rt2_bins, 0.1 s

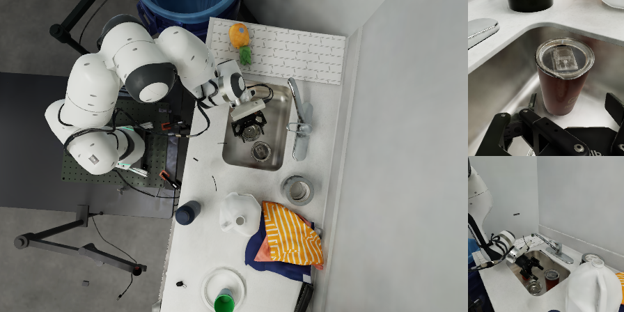R 531 78 -20, 39 -76 -52, -89 -45 -1, 87. Camera 468 -71 1131, -2 6 -100, 100 7 -1

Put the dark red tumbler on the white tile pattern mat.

0 128 128 128 128 128 128 1
